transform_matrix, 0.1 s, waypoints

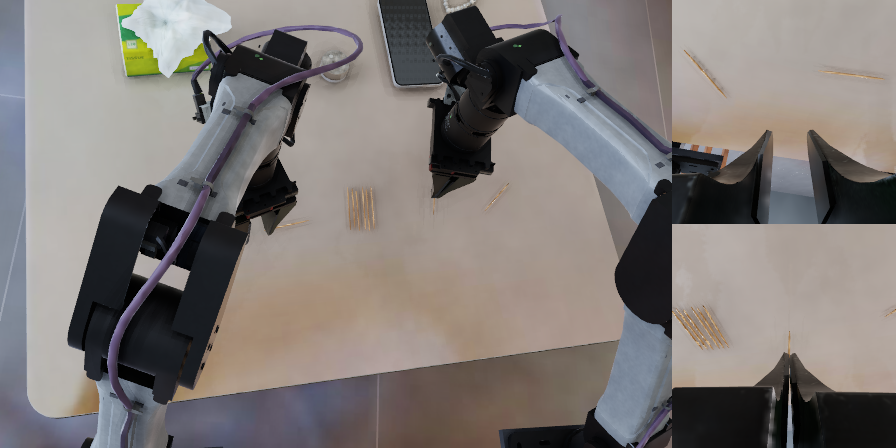R 351 -108 57, 3 1 -100, -16 -99 -2, 1. L 288 138 68, -6 2 -100, 38 -92 -5, 28. Camera 0 203 859, 34 -19 -92, -7 -98 18
right matrix: 0.987 -0.156 0.030 0.351 -0.156 -0.988 0.013 -0.108 0.027 -0.017 -0.999 0.057; gripper: 0.001
left matrix: 0.923 0.378 -0.064 0.288 0.380 -0.924 0.025 0.138 -0.050 -0.047 -0.998 0.068; gripper: 0.028

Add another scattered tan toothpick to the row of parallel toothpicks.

right matrix: 0.995 -0.097 -0.004 0.345 -0.097 -0.995 -0.002 -0.062 -0.004 0.002 -1.000 0.056; gripper: 0.000
left matrix: 0.892 0.452 -0.013 0.275 0.453 -0.892 0.006 0.186 -0.009 -0.011 -1.000 0.057
